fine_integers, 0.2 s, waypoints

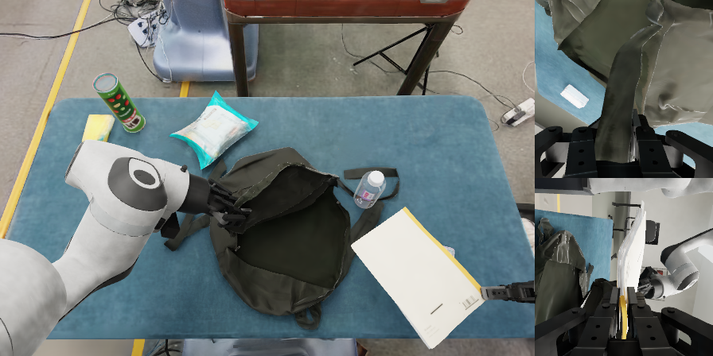R 236 -402 265, 2 99 -16, -7 16 98, 6. L 421 41 208, -4 -73 -69, 84 35 -42, 11. Camera 207 -12 867, 40 0 -92, -3 -100 -1
23563,-40191,26493,-609,23510,19997,614,42087,4145,20767,12590,22809,-10120,1137

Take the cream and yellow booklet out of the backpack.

23408,-40190,26320,-646,23458,20051,0,41875,4169,20725,12401,23005,-10055,32
